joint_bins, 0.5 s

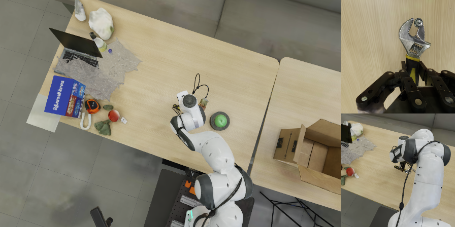R joints 13 49 17 -99 -22 144 -45, 566 322 67, -1 -1 -100, -100 4 1, 28. Camera 383 345 1403, 10 4 -99, 37 -93 0

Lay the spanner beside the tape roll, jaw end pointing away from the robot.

110 130 139 124 110 129 60 1
